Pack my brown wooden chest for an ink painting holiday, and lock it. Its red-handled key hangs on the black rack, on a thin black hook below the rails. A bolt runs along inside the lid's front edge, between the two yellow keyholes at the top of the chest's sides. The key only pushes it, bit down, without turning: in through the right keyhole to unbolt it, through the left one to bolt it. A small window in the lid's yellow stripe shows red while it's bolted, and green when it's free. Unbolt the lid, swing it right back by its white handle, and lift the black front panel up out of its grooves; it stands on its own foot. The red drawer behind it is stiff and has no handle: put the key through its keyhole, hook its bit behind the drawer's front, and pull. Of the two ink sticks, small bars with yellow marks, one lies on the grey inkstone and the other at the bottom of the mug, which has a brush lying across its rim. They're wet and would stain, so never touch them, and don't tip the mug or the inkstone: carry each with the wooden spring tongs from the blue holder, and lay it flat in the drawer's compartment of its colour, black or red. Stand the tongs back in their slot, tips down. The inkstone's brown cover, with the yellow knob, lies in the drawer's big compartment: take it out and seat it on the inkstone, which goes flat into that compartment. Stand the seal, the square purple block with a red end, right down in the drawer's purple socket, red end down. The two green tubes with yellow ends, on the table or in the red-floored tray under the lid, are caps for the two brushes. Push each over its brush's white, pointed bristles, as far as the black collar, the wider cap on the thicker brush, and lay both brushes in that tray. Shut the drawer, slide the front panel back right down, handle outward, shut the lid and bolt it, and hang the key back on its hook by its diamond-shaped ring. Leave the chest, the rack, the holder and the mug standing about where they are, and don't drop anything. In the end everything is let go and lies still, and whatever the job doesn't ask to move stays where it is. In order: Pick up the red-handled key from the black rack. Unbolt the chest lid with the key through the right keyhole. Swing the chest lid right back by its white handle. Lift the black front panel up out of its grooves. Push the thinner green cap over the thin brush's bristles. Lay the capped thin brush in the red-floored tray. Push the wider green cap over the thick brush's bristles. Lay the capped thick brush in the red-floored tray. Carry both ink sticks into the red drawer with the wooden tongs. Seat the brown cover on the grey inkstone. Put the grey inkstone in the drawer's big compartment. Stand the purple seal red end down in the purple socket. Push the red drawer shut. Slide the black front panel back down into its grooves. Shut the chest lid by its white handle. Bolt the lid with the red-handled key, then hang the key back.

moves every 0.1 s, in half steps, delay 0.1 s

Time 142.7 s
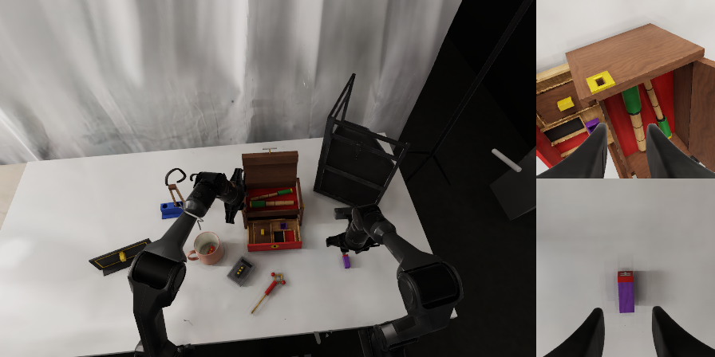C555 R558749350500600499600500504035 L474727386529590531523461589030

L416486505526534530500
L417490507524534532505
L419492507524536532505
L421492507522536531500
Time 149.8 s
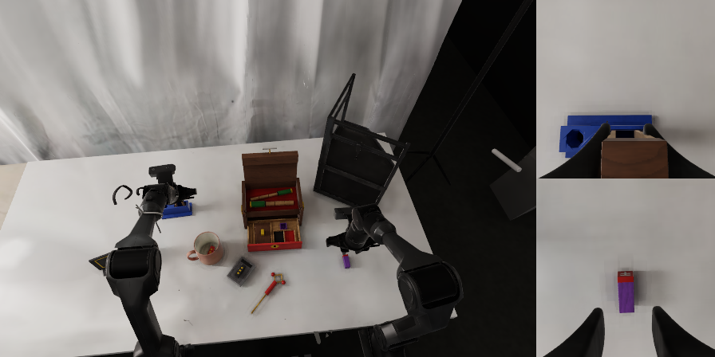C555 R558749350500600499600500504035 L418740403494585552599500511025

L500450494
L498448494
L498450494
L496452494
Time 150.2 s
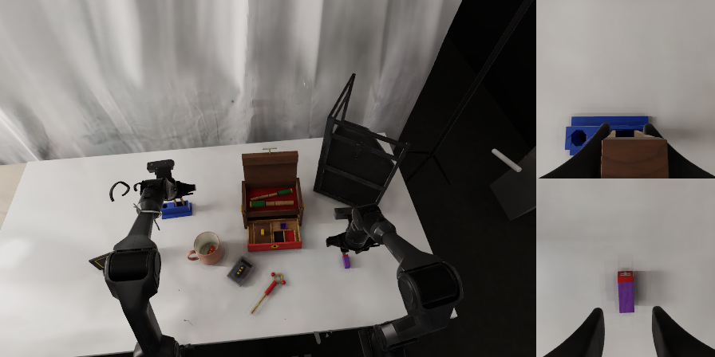C555 R558749350500600499600500504035 L418734403494585552599500510025

L497452492
L495450492
L521454479500502500500
L548460469500508500500
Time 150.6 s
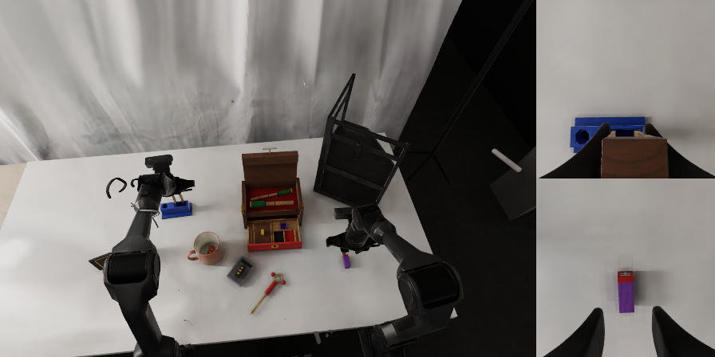C555 R558749350500600499600500504035 L418728403495585552600500510025

L569464460500514500500
L558478464498512500500
L555484457496512500500
L557484452496512500500
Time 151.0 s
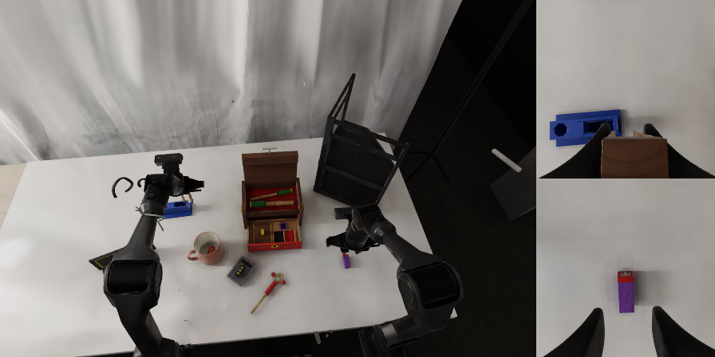C555 R558749350500600499600500504035 L430723399499584554600500501025

L566480444496514500500
L549484455498510500500
L547484453498512500500
L550484445498514502500
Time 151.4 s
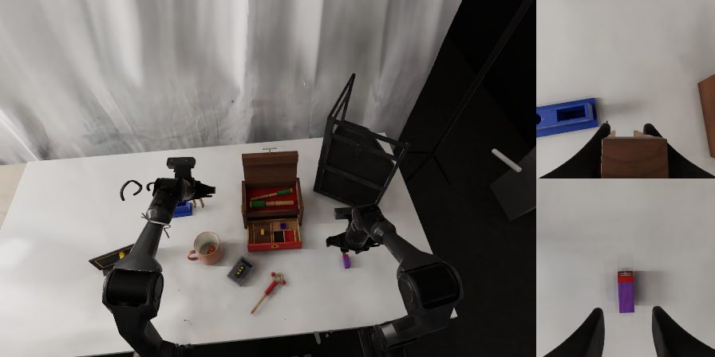C555 R558749350500600499600500504035 L440720393504585553600500493025

L558482438498516502500
L543486449498512502500
L540488446496512500500
L542488439496512500500
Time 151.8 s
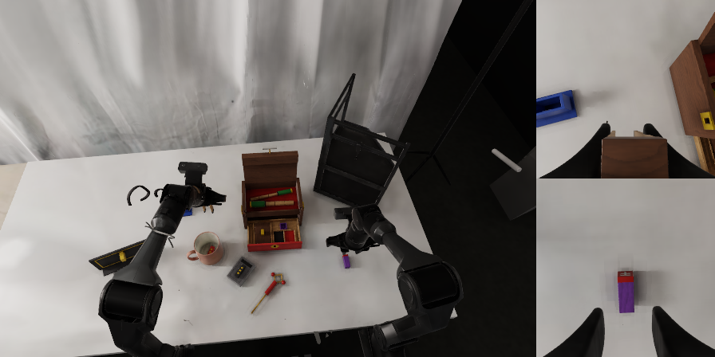C555 R558749350500600499600500504035 L449717386509584553599500484025

L551486429496516502500
L540490444498512502500
L534492440498512502500
L534492432498514502500
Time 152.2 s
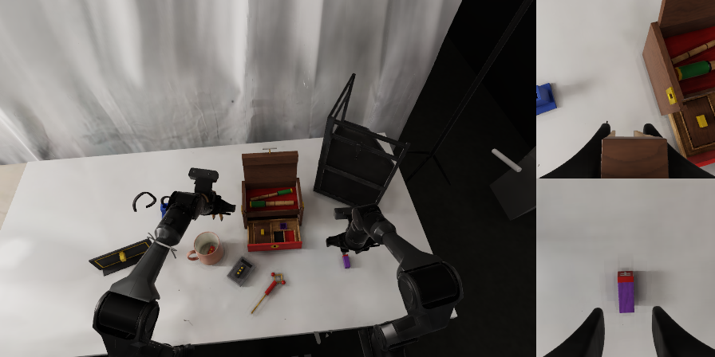C555 R558749350500600499600500504035 L457715377513585552597500475025

L539490422498518502500
L530492440498512500500
L526500438498514500500
L529506430498516502500
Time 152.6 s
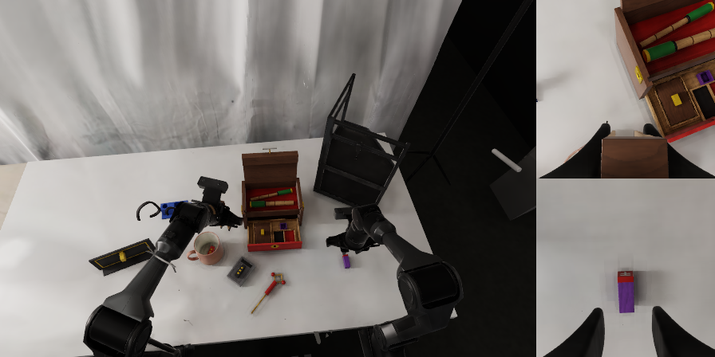C555 R558749350500600499600500504035 L464713367518584550594500466025

L533508418498518502500
L524504439498514502500
L516522445500512500500
L514542445500512500500
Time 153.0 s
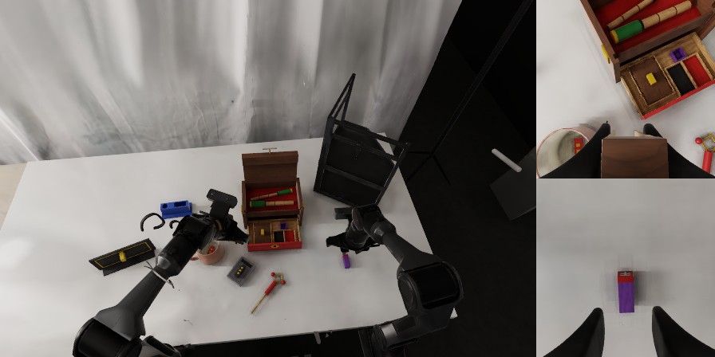C555 R558749350500600499600500504035 L469715357523585548590500456025

L516554439500514500500
L515540455500510500500
L508534466502508500500
L504532474
